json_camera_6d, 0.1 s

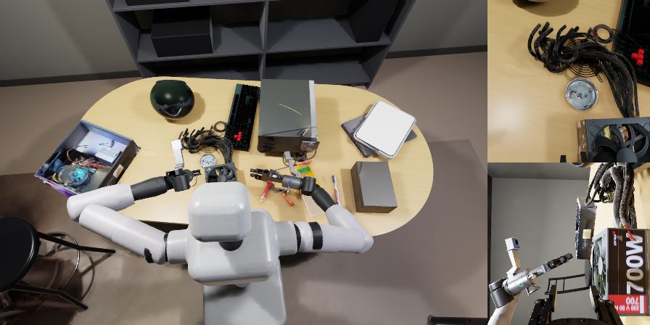R 44 49 1300, -97 -20 12, 2 46 89, 43. L -228 49 1298, 7 -4 100, 97 -23 -7, 19. Camera 1332, -2 -45 -89
{"right": {"position": [0.044, 0.049, 1.300], "rotation": [0.235, -0.866, 0.442, 0.016, 0.458, 0.889], "gripper": 0.043}, "left": {"position": [-0.228, 0.049, 1.298], "rotation": [-0.237, -0.971, -0.027, 0.969, -0.235, -0.074], "gripper": 0.019}}

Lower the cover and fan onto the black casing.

{"done": true}
